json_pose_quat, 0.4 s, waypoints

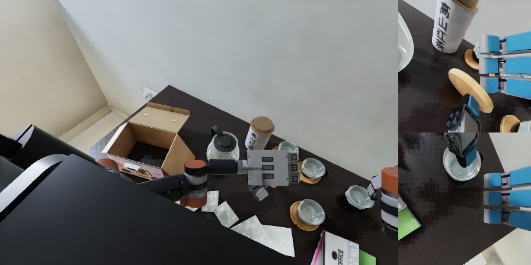R 550 -414 78, -14 17 -97, -28 94 21, 29, tips -99 -65 136, -96 -106 133, -69 -121 128, -45 -139 126. L 489 -87 61, 52 6 -85, 68 -62 38, 11, tips -99 73 131, -86 94 121, -58 106 115, -31 117 105. Base. Head 24 52. Camera 124 25 682, 56 26 -79, 41 -91 0
{"right": {"position": [0.550, -0.414, 0.078], "rotation": [0.059, 0.148, -0.982, -0.097], "gripper": 0.029, "thumb": [-0.099, -0.065, 0.136], "index": [-0.096, -0.106, 0.133], "middle": [-0.069, -0.121, 0.128], "ring": [-0.045, -0.139, 0.126]}, "left": {"position": [0.489, -0.087, 0.061], "rotation": [0.090, 0.863, 0.424, 0.259], "gripper": 0.011, "thumb": [-0.099, 0.073, 0.131], "index": [-0.086, 0.094, 0.121], "middle": [-0.058, 0.106, 0.115], "ring": [-0.031, 0.117, 0.105]}, "base": [0.000, 0.000, 0.000], "head": [0.419, 0.906]}

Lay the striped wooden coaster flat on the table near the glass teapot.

{"right": {"position": [0.558, -0.420, 0.075], "rotation": [0.055, 0.110, -0.987, -0.100], "gripper": 0.031, "index": [-0.095, -0.105, 0.132], "middle": [-0.068, -0.120, 0.127], "ring": [-0.044, -0.138, 0.125]}, "left": {"position": [0.484, -0.063, 0.059], "rotation": [0.060, 0.846, 0.477, 0.232], "gripper": 0.047, "thumb": [-0.100, 0.064, 0.136], "index": [-0.100, 0.117, 0.136], "middle": [-0.073, 0.132, 0.134], "ring": [-0.043, 0.141, 0.127]}, "base": [0.000, 0.000, 0.001], "head": [0.416, 0.907]}
